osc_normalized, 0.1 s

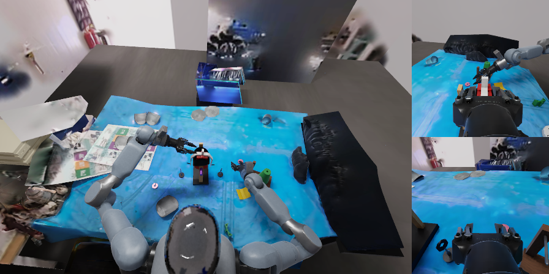R 634 -222 101, 77 23 -60, 23 -97 -8, 55. L 562 52 328, 7 -87 -48, -99 -10 4, 43. Camera -56 -20 1242, 62 1 -79, 6 -100 3

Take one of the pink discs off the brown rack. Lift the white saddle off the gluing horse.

[0.023, -0.014, -0.021, 0.003, 0.020, -0.110, -0.08, 0.006, 0.012, -0.004, 0.003, -0.002, 0.005, 0.14]
